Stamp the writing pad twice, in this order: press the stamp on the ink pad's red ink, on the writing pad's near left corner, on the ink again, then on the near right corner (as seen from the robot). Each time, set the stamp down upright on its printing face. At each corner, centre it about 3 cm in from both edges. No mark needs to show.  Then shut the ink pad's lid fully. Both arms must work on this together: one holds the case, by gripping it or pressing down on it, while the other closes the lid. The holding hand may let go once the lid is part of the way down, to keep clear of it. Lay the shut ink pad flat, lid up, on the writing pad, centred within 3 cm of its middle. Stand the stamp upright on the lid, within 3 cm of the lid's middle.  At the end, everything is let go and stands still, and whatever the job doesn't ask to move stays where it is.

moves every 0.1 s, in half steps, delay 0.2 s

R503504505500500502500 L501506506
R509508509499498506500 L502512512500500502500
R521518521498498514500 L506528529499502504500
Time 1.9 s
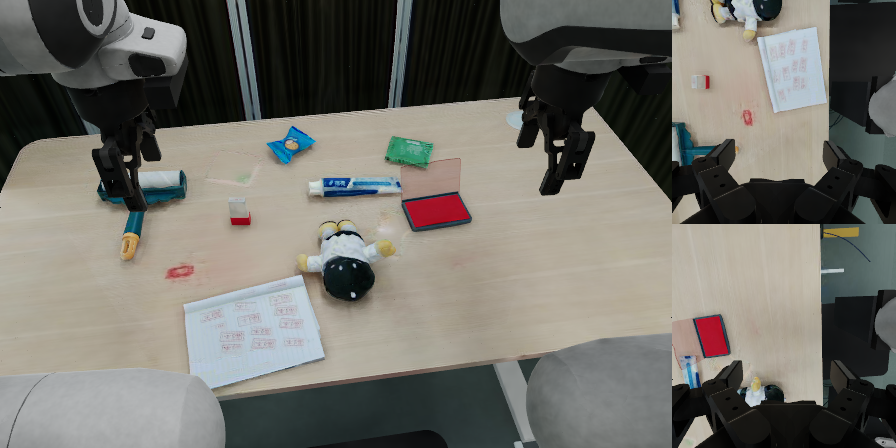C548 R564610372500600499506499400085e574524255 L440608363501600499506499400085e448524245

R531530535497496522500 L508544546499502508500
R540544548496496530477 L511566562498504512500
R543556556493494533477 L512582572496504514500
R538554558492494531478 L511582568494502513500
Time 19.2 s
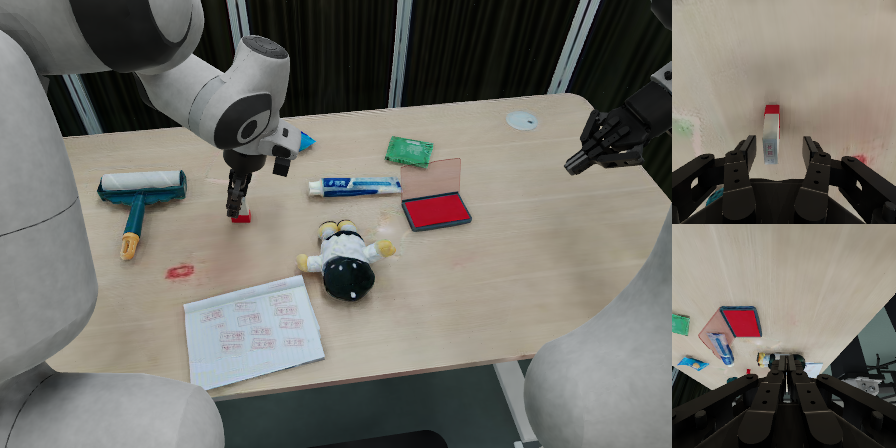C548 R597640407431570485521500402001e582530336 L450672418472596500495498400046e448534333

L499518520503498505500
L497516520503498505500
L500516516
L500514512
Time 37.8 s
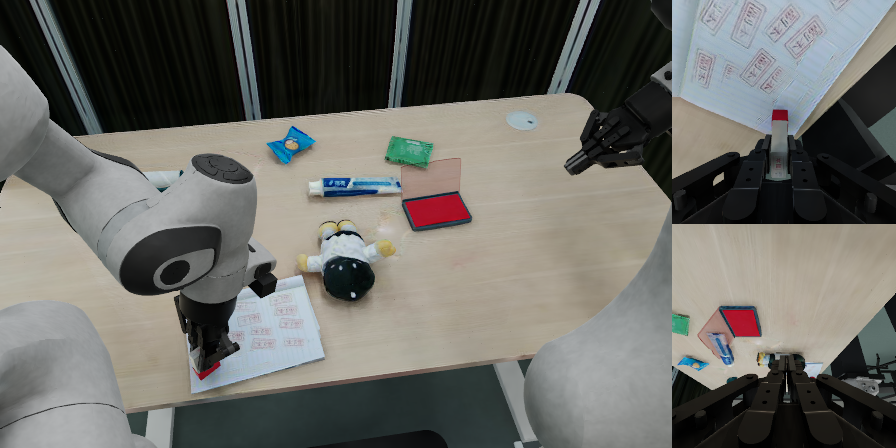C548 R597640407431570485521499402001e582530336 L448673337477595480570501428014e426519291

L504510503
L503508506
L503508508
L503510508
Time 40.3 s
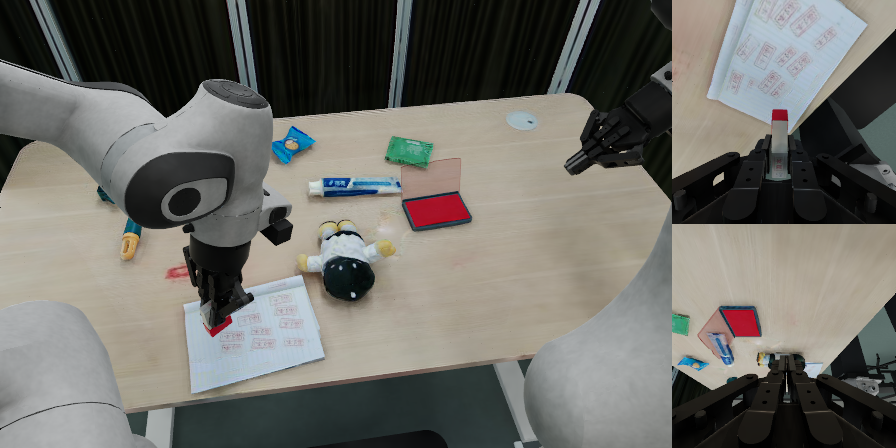C548 R597640407431570485521499402001e582530336 L457652345478596482569502428014e409524279

L570484564492514503490
L553490556492512503490
L552492560494514501490
L556494562494514499490
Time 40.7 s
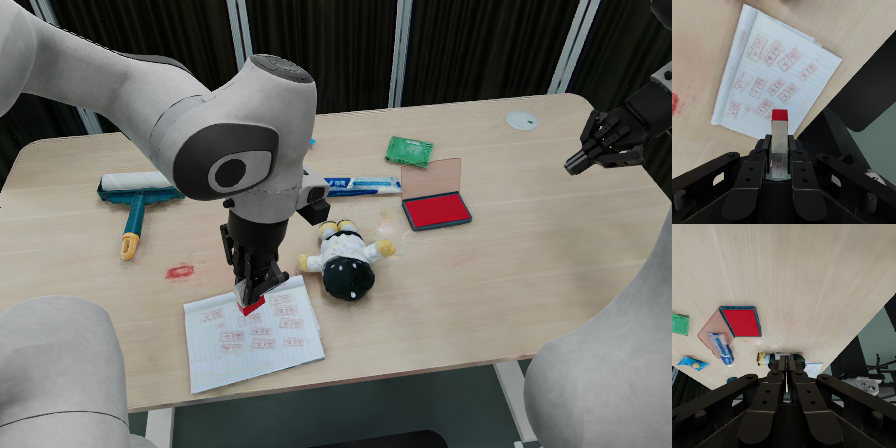C548 R597640407431570485521499402001e582530336 L468649352477596483565502424014e416522288

L567492568492514497490e626480540
L555490556492512497490e607486529
L558490561494514499490
L562492563494514499490
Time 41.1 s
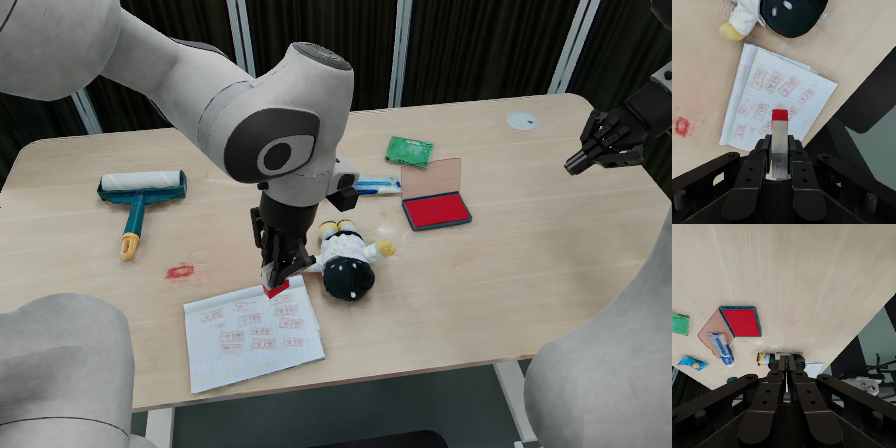C548 R597640407431570485521499402001e582530336 L476650360476596484561502421014e430519295

L571492567494516499490
L559492557494514499490
L560494559494514499490
L564494561494514499490
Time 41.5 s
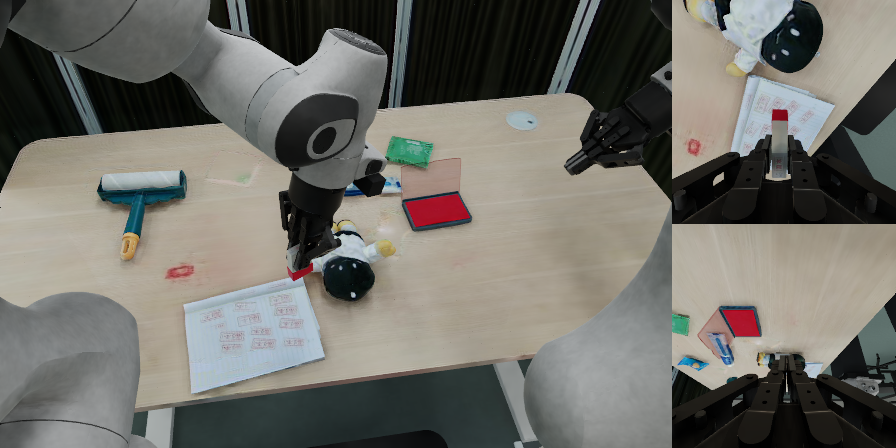C548 R597640407431570485521499402001e582530336 L485649367475596485556502417014e446518298

L571492567494514497490
L561492557494514497490
L565494558494514497490
L571494554492514497490
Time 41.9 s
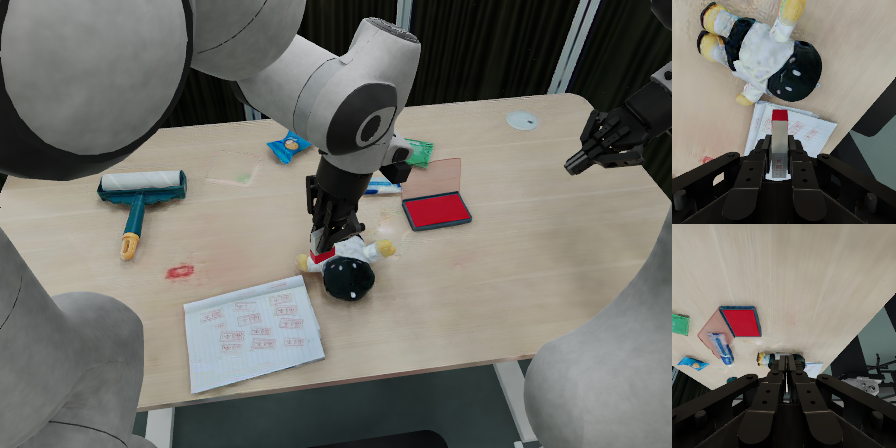C548 R597640407431570485521499402001e582530336 L494649376473595487552503415014e462519299

L579492559490516497490
L562492547490512497490
L562492551488512496490
L565492552486512496490
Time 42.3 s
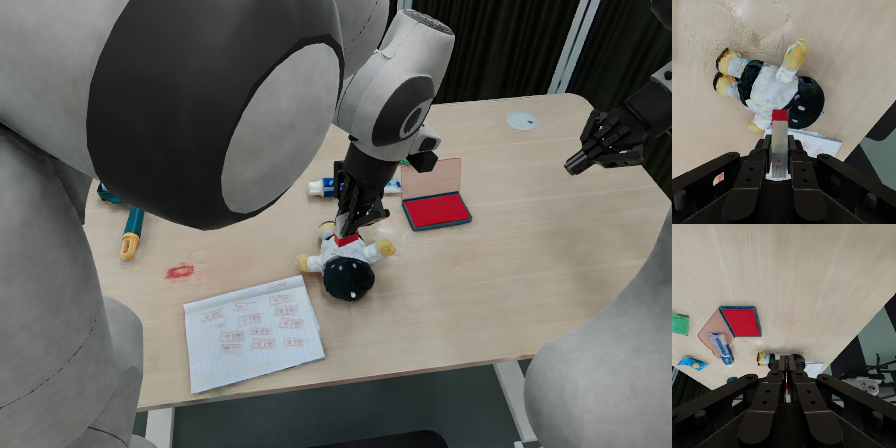C548 R597640407431570485521499402001e582530336 L504649384472595491547505412014e476524300

L573488559487514494490
L562488549487512494490
L568488550487512494490
L571488552487512494490
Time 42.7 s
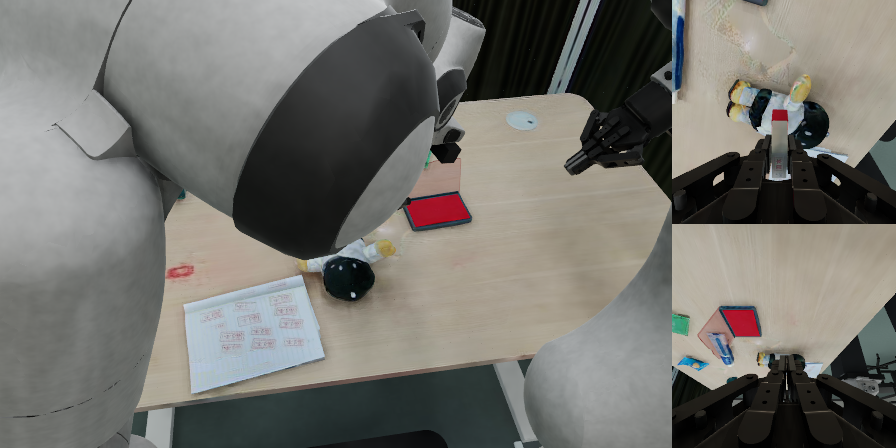C548 R597640407431570485521499402001e582530336 L512650392470595493541506409014e486530303

L579486557485514494490e539550554
L566486548485512492490e527542550
L569486552485512492490
L571484554485512492490
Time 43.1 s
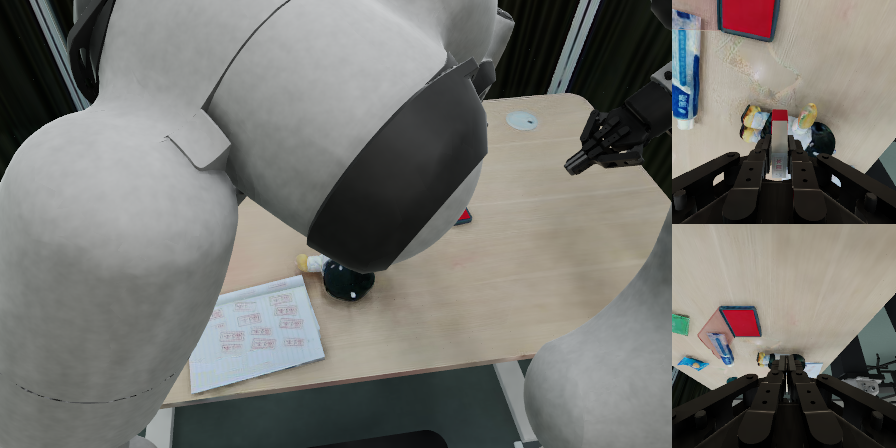C548 R597640407431570485521499402001e582530336 L521650399468595495536507407014e493536306

L580480562487512492490
L570480550487512490490
L573482553487512490490
L575484555487512490490
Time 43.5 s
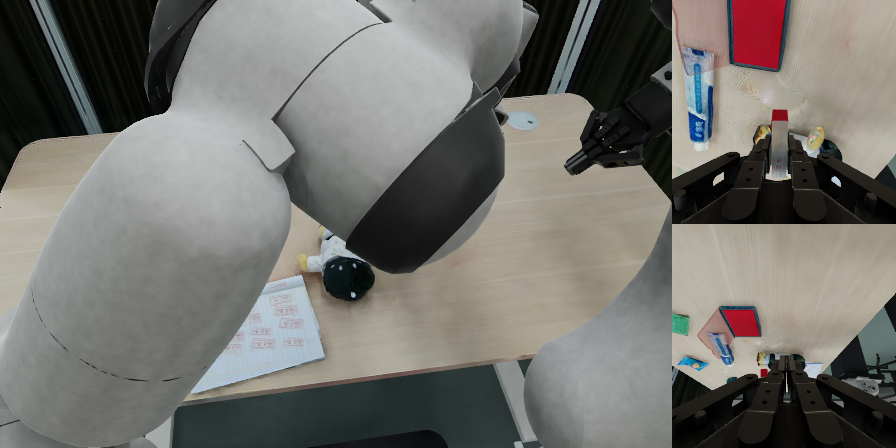C548 R597640407431570485521499402001e582530336 L530651407467594496532507405014e499543312

L579482559485514490490
L580492564487514490490
L580502566487514490490
L565520556487512490490
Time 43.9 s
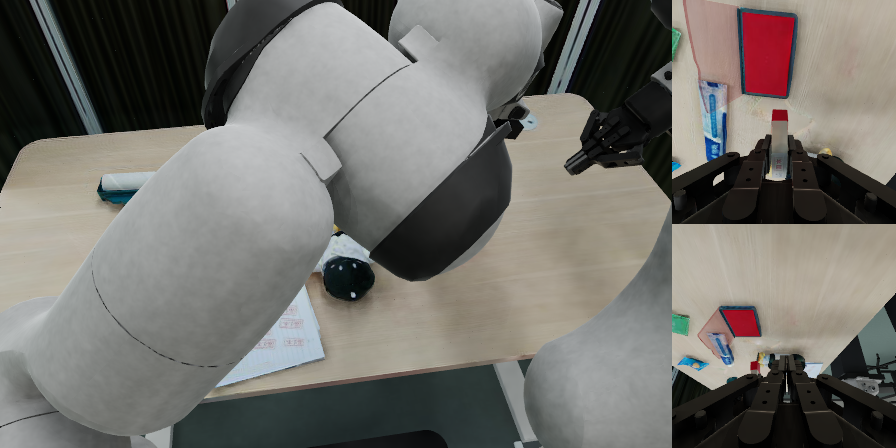C548 R597640407431570485521499402001e582530336 L539652414467594497527506404014e503552318

L552534544487510490490
L534544529487508490490
L522544517487506490490
L515522510488504488490
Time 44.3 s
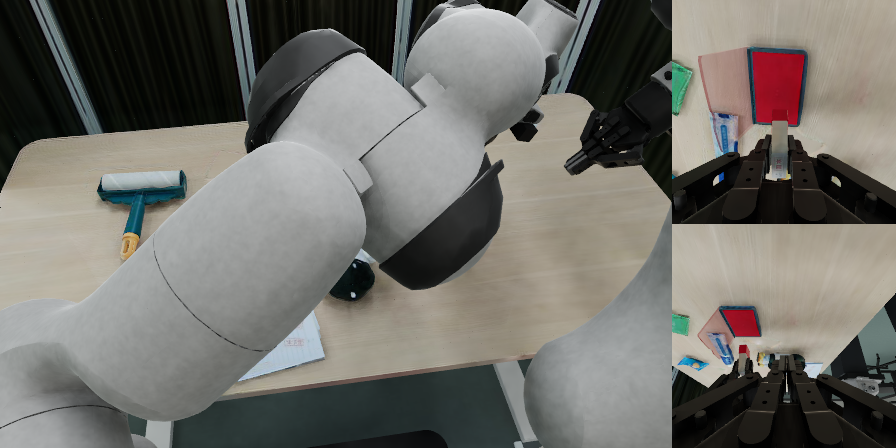C548 R597640407431570485521499402001e582530336 L548660421466594498522506403014e507565325

L515510508488504486490
L517500510490502484490
L516496512490502484490
L516494512490502484490
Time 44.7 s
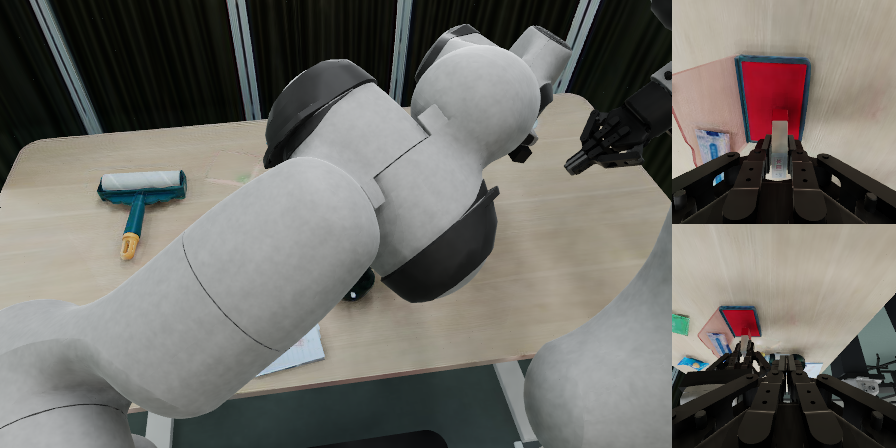C548 R597640407431570485521499402001e582530336 L548670421464593497521505402014e508572327

L516492514492502485490
L518490515492502485490
L518486513492502485490e479494523
L518490513492502485490e480496526
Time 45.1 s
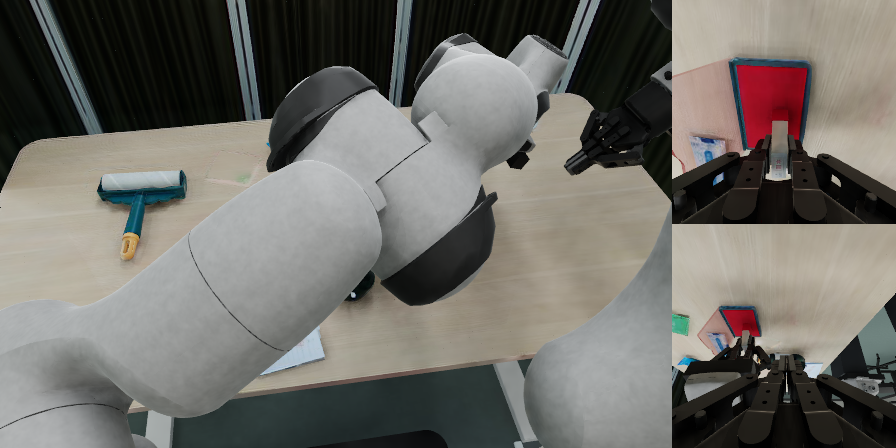C548 R597640407431570485521499402001e582530336 L548673421464593497521505402014e509574328

L516496512492502485490
L515498510492502485490
L515500510492502487490
L513502508494502487490
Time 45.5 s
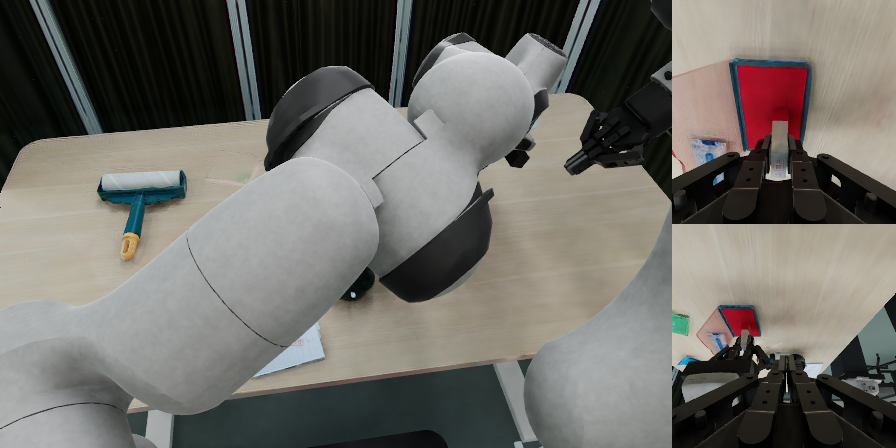C548 R597640407431570485521499402001e582530336 L548673421465593496521504402014e508574329

L513504508494502487490
L513504508494502487490
L513504508494502487490
L513504508494502487490
L513504508494502487490
L513504508494502487490
L513504508494502487490
L513504508494502487490
L513504508494502487490
L513496508494502487490
L513490508494502487490
L512476502494502487490
L508460497494502487490
L500446474494502487490
L493432453494502487490
L480430425491500489490
L469426401491500489490
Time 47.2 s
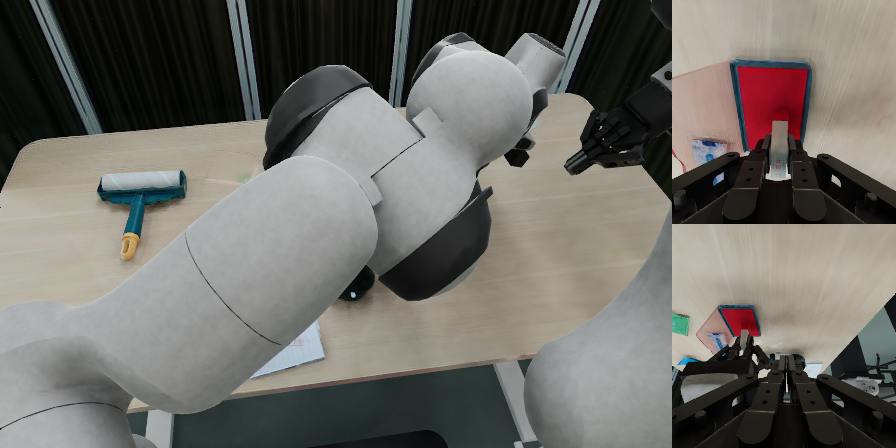C548 R597640407431570485521499402001e582530336 L548673421466594497521504402014e508573328

L464428396491500491490
L457436391493498491490
L451442388493496491490
L449450386493496491490
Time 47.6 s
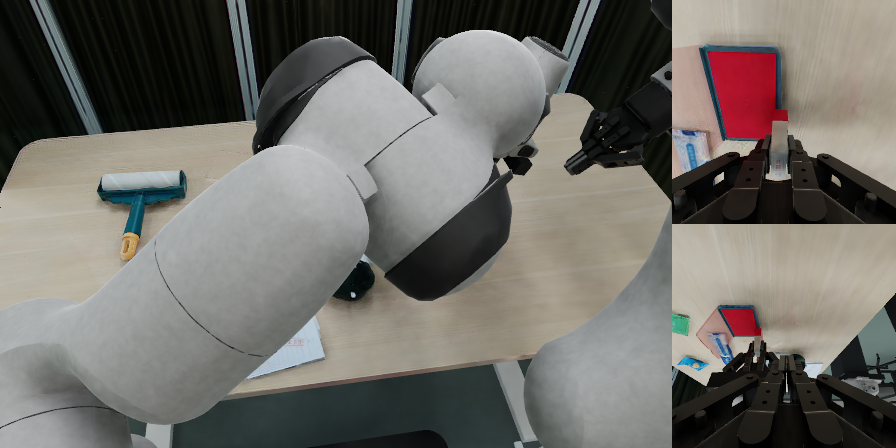C548 R597640407431570485521499402001e582530336 L546670411466594496520503402014e508563321

L458452407493496491490
L460454408493498489490
L463454406495498489490
L460456397495498489490
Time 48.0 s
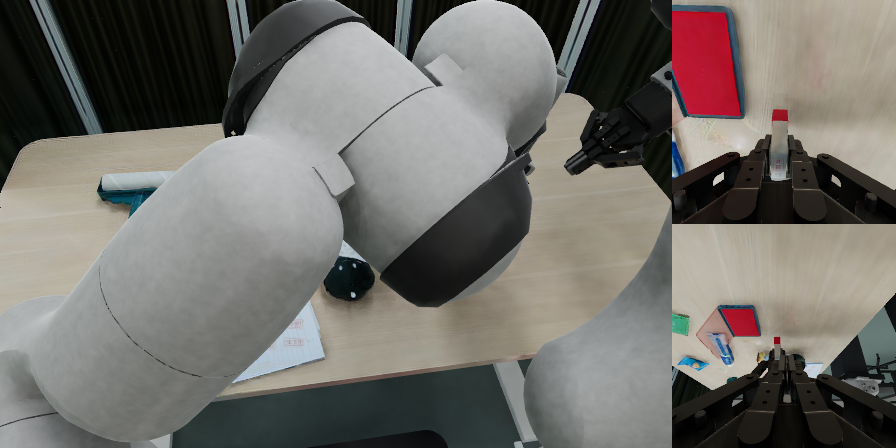C548 R597640407431570485521499402001e582530336 L541669399466594495521503402014e505552313

L466456412495498491490e432414464
L466456408493496491490e426414465
L467456404493496489490
L466458396493496489490
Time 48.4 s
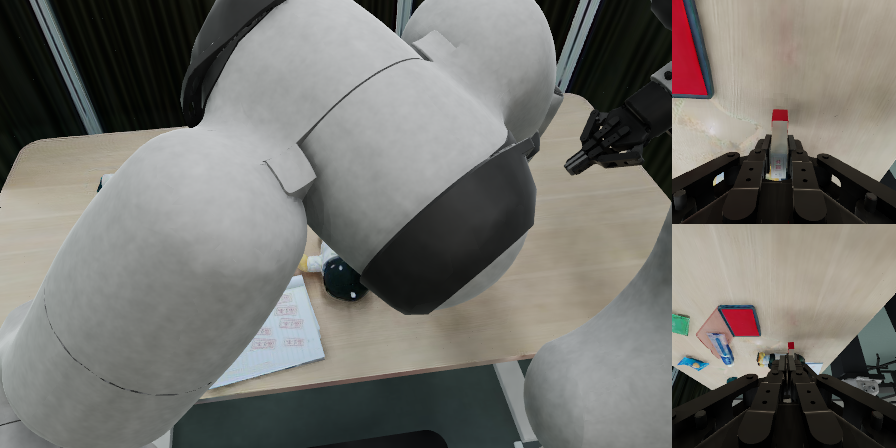C548 R597640407431570485521499402001e582530336 L536669388466594496522504402014e502544307

L474458412493498489490
L473458405493498489490
L471460403495498489490
L466460396495498489490
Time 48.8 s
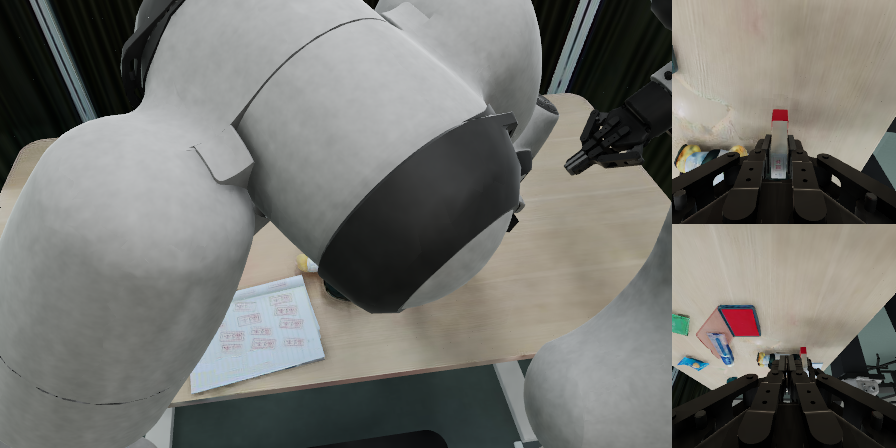C548 R597640407431570485521499402001e582530336 L532668377466594495523503403014e497537303

L472462413495498489490
L466460410493498489490
L462460412493498489490
L456462407493498489490
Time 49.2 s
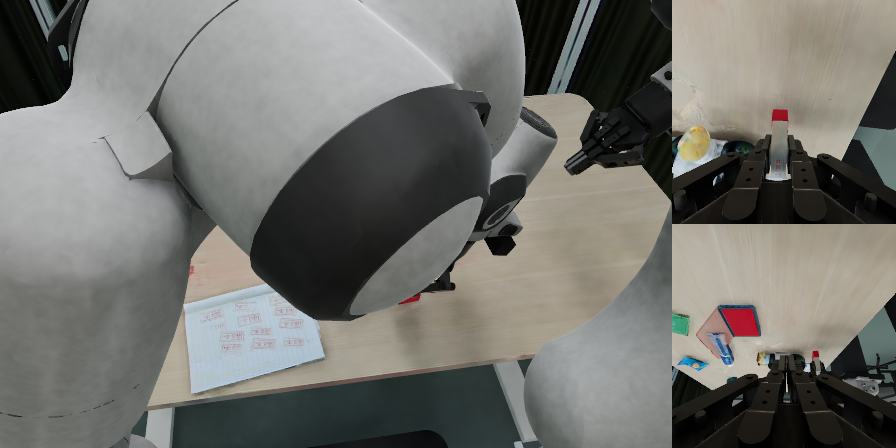C548 R597640407431570485521499402001e582530336 L528668366466594495524504403014e491532299

L444464409494498487490
L432464412494498487490
L436464426494496487490
L425464443494496487490
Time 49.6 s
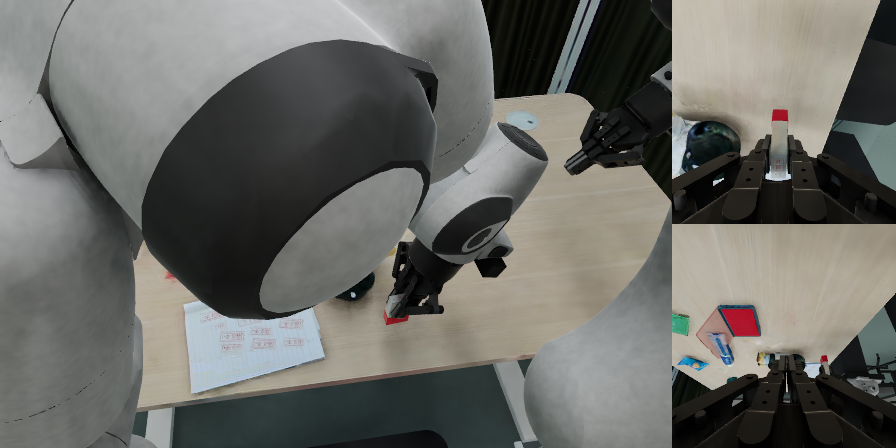C548 R597640407431570485521499402001e582530336 L521668356465594495524504403014e484527296

L419464458494496487490
L418468468494498487490
L415472476494496487490
L414476482492496487490
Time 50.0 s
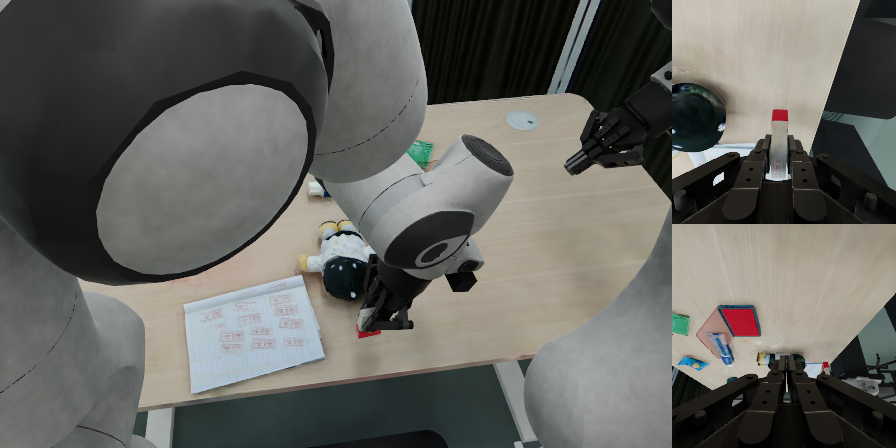C548 R597640407431570485521499402001e582530336 L509667350465594495525504403014e474522295

L417478488494496487490
L422488491494496487490
L432494493494496485490
L449496489494498487490
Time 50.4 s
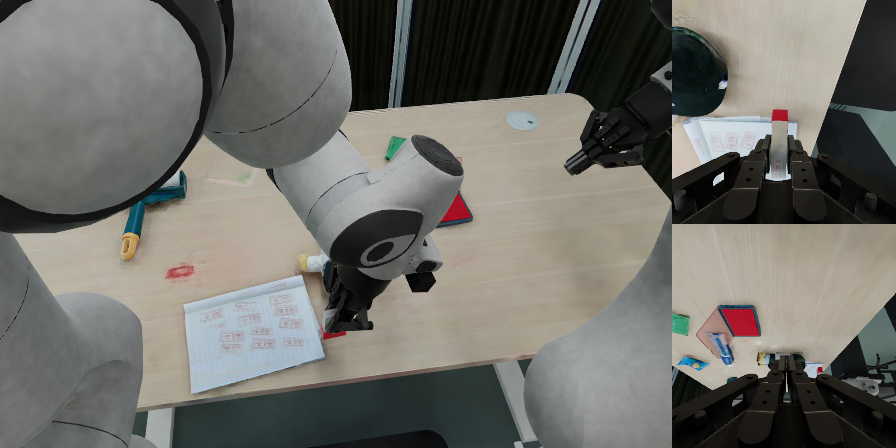C548 R597640407431570485521500402001e582530336 L496667350465594494526504403014e465519297

L465504489494498487490
L479506489494500487490
L489506492495502489490
L493508493495504491490
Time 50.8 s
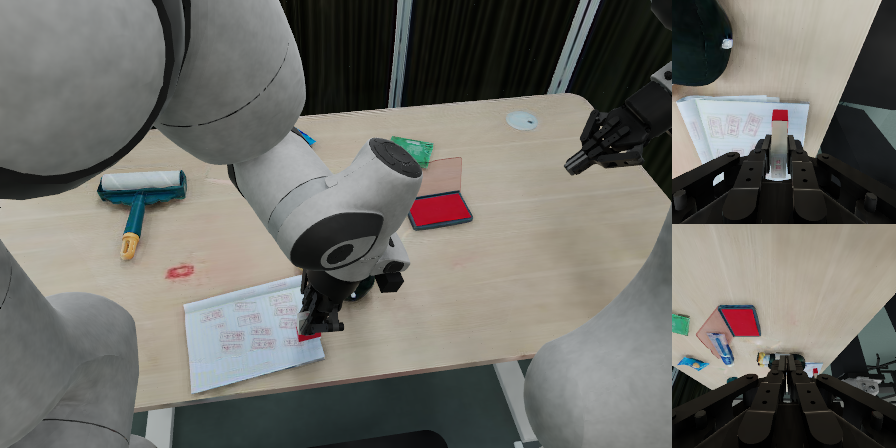C548 R597640407431570485521500402001e582530336 L487670350467594493529503404014e460519298

L496510497495504491490
L498512500495504493490
L498512502495502493490
L498514502493502495490
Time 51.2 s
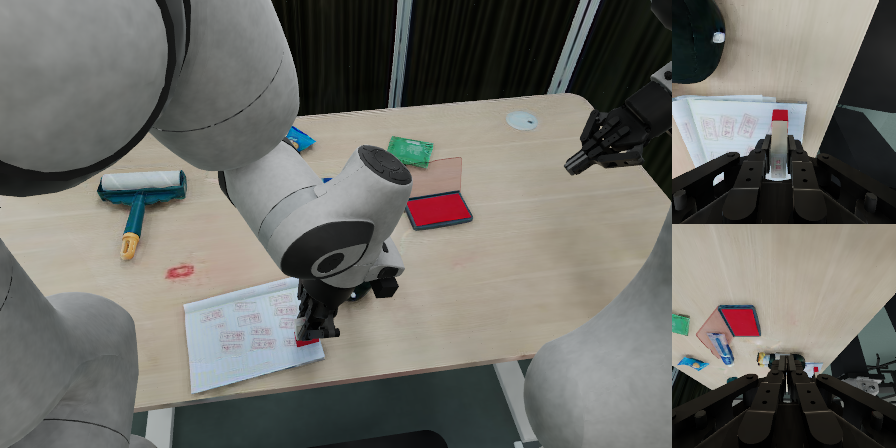C548 R597640407431570485521500402001e582530336 L486672349469595494528503404014e461519298

L498512500493502495490
L500510500493502495490
L502508500495502495490
L504506499495500495490
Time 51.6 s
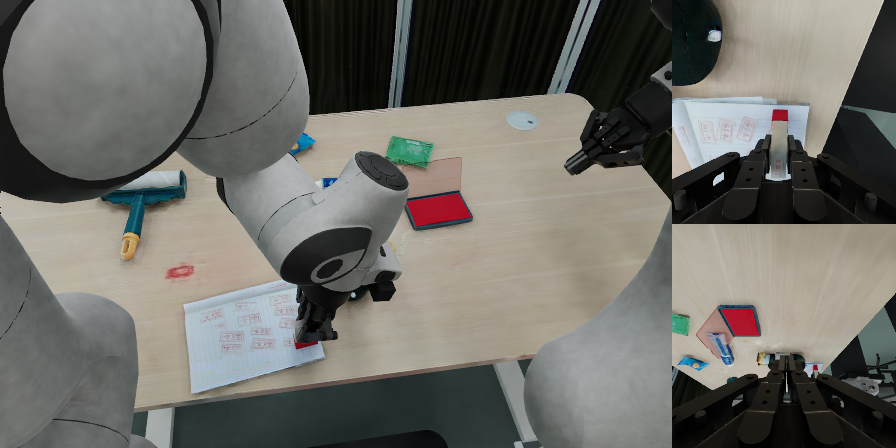C548 R597640407431570485521500402001e582530336 L485674349469595494528503404014e463519298

L504506499495500495490
L504506499495500495490
L504506499495502495490
L504506499495502495490
L504506499495502495490
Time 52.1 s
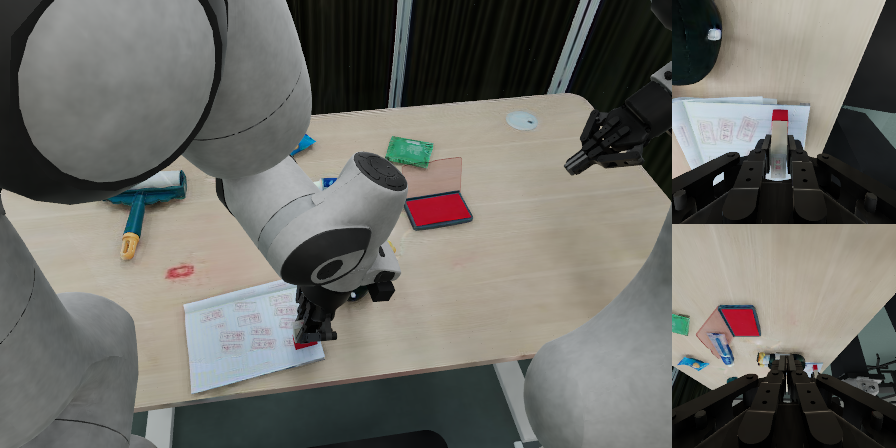C548 R597640407431570485521500402001e582530336 L485674349469595494528503404014e464520299

L504506499495502495490
L504506499495502495490
L504506499495502495490
L504498499495502495490
L504492499495502495490
L502476502495502495490
L499460508495502495490
L488444525495502495490
L478428541495500495490
L467428562493496493490
L459434573493496491490
L460446569493498491490
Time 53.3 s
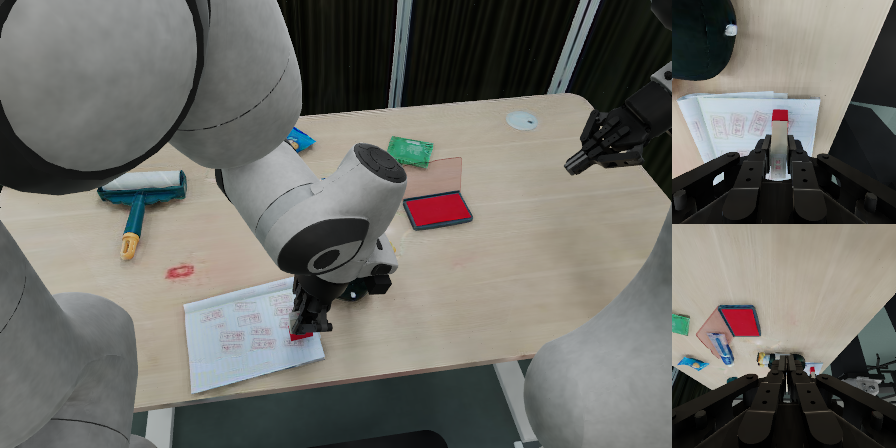C548 R597640407431570485521500402001e582530336 L483671353467594495526504404014e462519299

L456460571493502493490
L456468573493504493490
L453476578493504495490
L461482563492502497490
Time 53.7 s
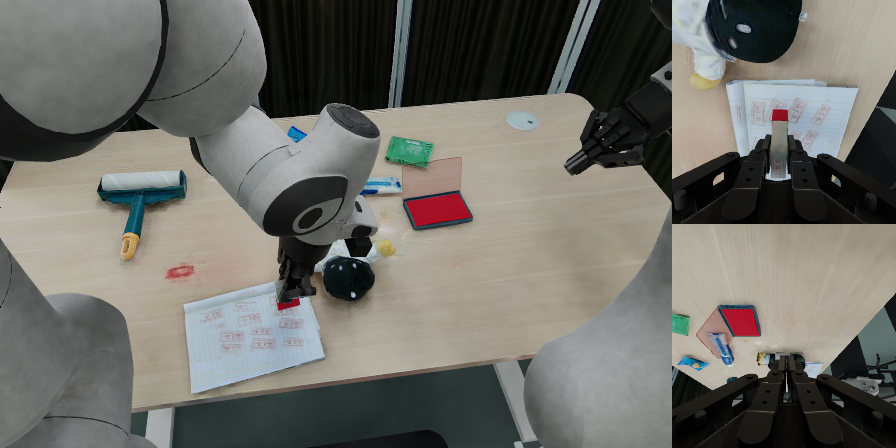C548 R597640407431570485521500402001e582530336 L477666364469595494529504404014e458519300

L460490567492500499490
L459496573492502499490
L456498581492502499490
L451508588494502499490
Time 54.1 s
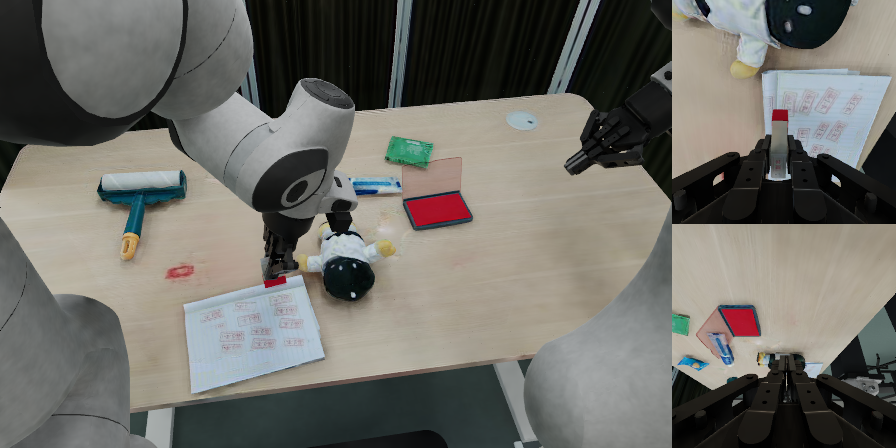C548 R597640407431570485521500402001e582530336 L471664374470595494528503404014e459520302

L454516586
L466518568
L479528552
L489534539495502495490e532530545
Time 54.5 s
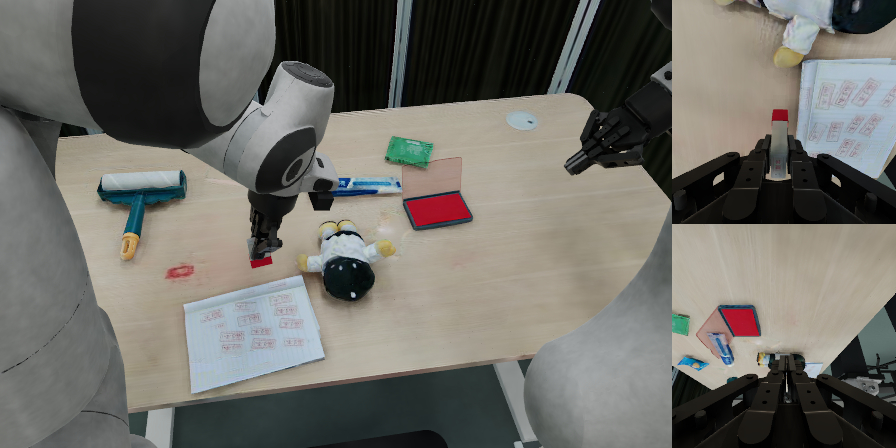C548 R597640407431570485521500402001e582530336 L464665385470595493528502404014e467523307

L498530528495502495490e521524539
L501530520495502493490
L504524515495500493490
L506520513495500491490
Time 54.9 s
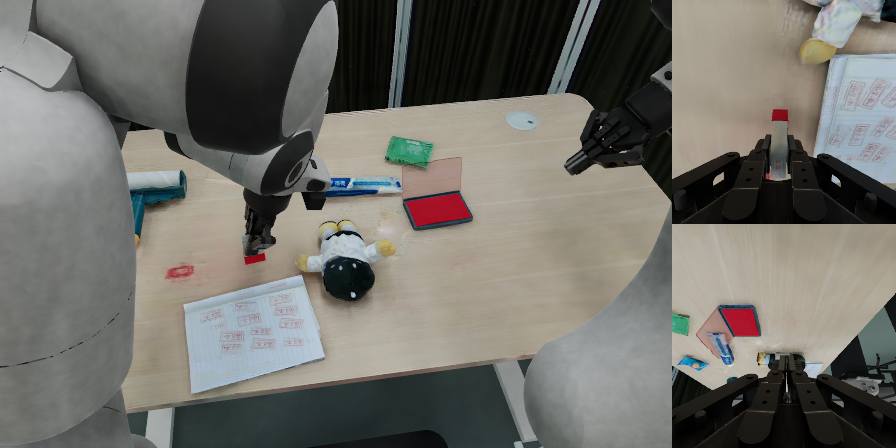C548 R597640407431570485521500402001e582530336 L461670389467594493528503404014e473527312

L509514511495502491490
L509512511495502491490
L509512511497502492490
L509510511497500490490
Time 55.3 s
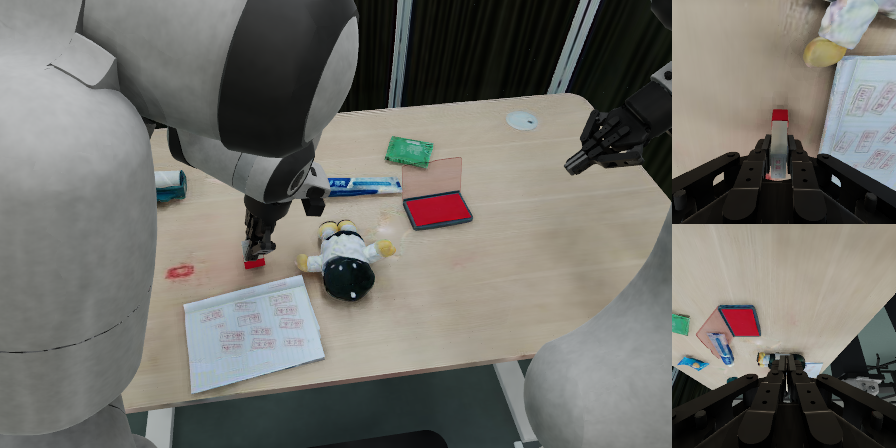C548 R597640407431570485521500402001e582530336 L460674390467594493528502404014e476529315

L509508511497500490490
L509506509495500491490
L509504509495500491490
L509504509495500491490
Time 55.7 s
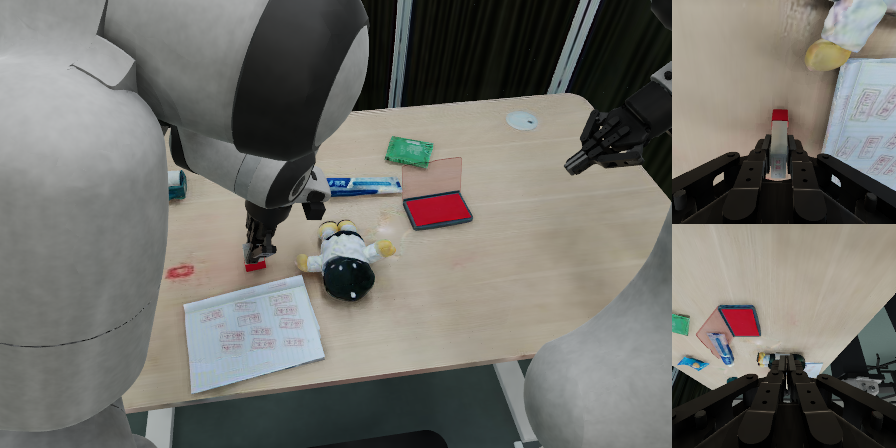C548 R597640407431570485521500402001e582530336 L460676390467594493528503404014e477530316

L509504509495500491490
L509504509495500491490
L509504509495500491490
L509504509495500491490
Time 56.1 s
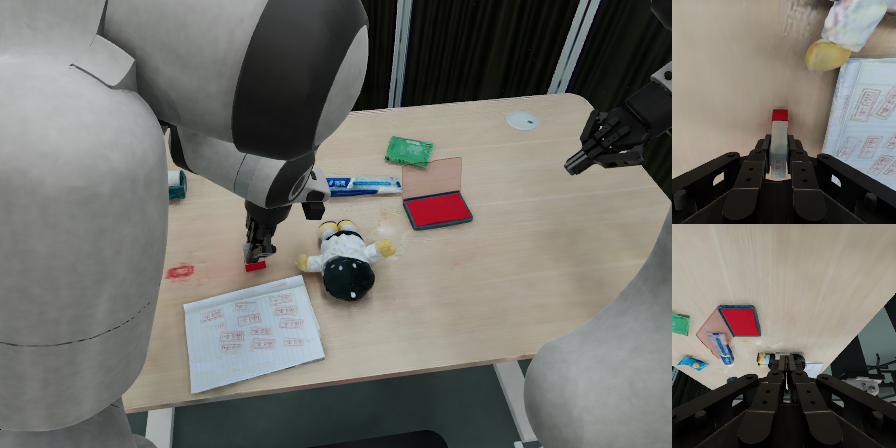C548 R597640407431570485521500402001e582530336 L460676390467594493528502404014e477530316

L509504509495500491490
L509504509497500492490
L509504509497500492490
L503504505497500492537
L500502500497500492537
L500502500497500492537
L500502500495500491527
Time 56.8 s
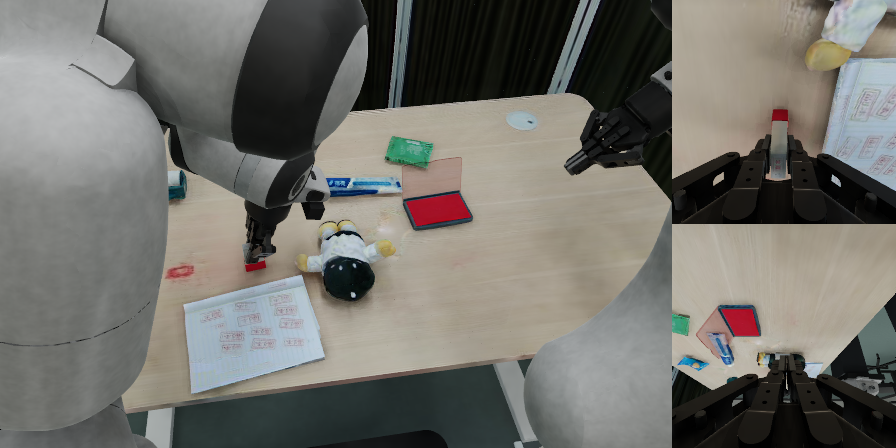C548 R597640407431570485521500402001e582530336 L460676390468594493528502404020e477530316

L502492500495500491515
L504482501495500491500
L506460501495500491500
L506438501495500491500
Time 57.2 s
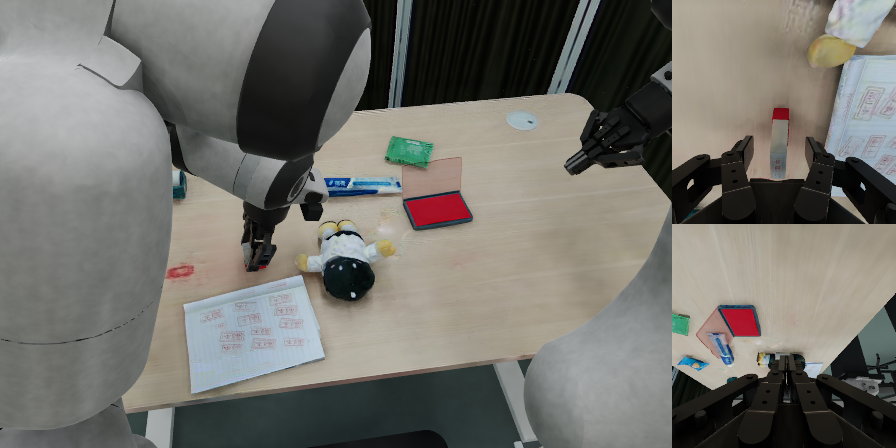C548 R597640407431570485521500402001e582530336 L460677390467594493528503404051e477531316

L514408504495502489500
L524384503495502489500
L529400498496500487500
L546406504496498483495
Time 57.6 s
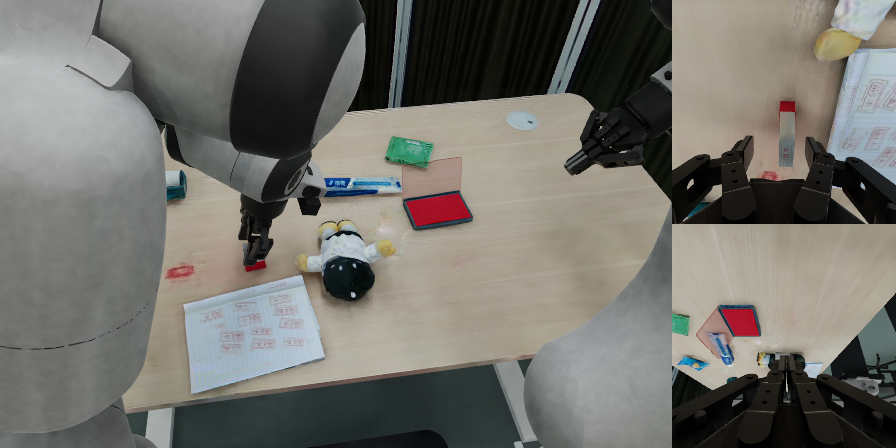C548 R597640407431570485521500402001e582530336 L458672392466594494526503404051e476529315

L557418514496498483495
L547436511494498487500
L559448522496498487495
L572460530494498487495
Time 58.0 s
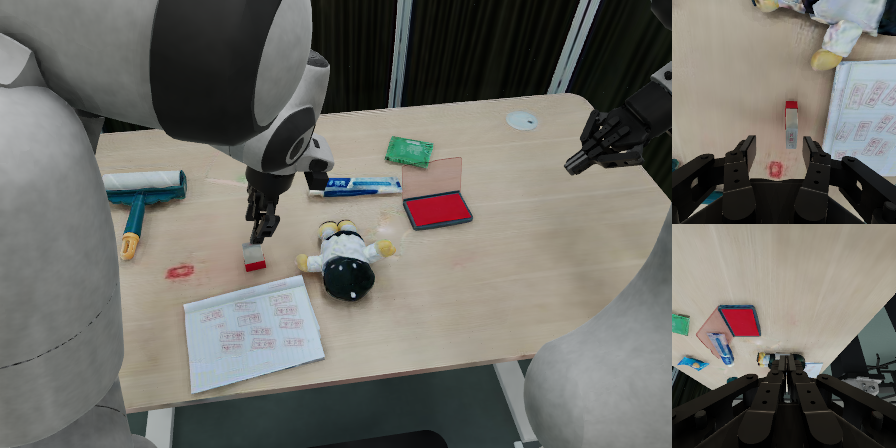C548 R597640407431570485521500402001e582530336 L463662395469595495526503403047e470525310

L582468536494498485495
R497504504 L589474545494500485493
R493508505 L586484552494502485493
R491512507 L585490558494502485493
